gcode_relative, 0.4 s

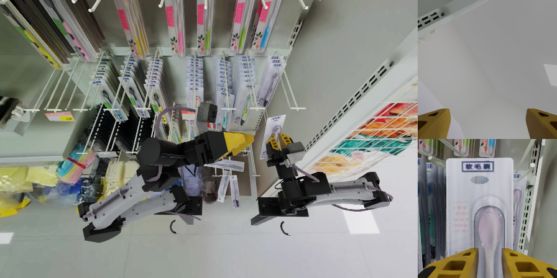R 154 -122 848, 94 21 25, 19 -98 8, 18. L 37 24 1039, 1 -86 51, -46 45 77, 61. Camera -158 92 1382, 49 1 -87, 1 -100 0

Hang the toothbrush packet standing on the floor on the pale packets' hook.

T1 G91 G1 X6.1 Y-20.6 Z8.9 A3.4 B0.0 C-2.3 S3.4
T2 G91 G1 X0.8 Y2.1 Z5.2 A-1.4 B-0.1 C-0.2 S59.6
